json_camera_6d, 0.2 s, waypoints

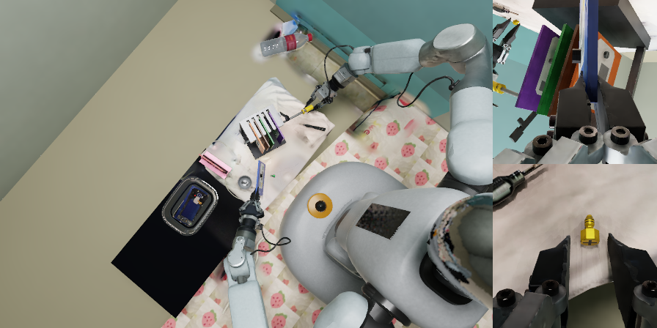R 261 -234 1305, -56 50 66, -60 -79 9, 22. L 41 94 1145, 21 -78 59, -96 -6 27, 5. Camera 1286, 0 -10 -99
{"right": {"position": [0.261, -0.234, 1.305], "rotation": [-0.568, 0.350, -0.745, -0.603, -0.793, 0.088], "gripper": 0.022}, "left": {"position": [0.041, 0.094, 1.145], "rotation": [0.178, 0.622, 0.763, -0.960, -0.060, 0.272], "gripper": 0.005}}

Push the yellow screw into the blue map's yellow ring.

{"right": {"position": [0.260, -0.234, 1.305], "rotation": [-0.567, 0.351, -0.745, -0.605, -0.791, 0.088], "gripper": 0.023}, "left": {"position": [0.041, 0.094, 1.144], "rotation": [0.178, 0.621, 0.764, -0.960, -0.060, 0.272], "gripper": 0.000}}
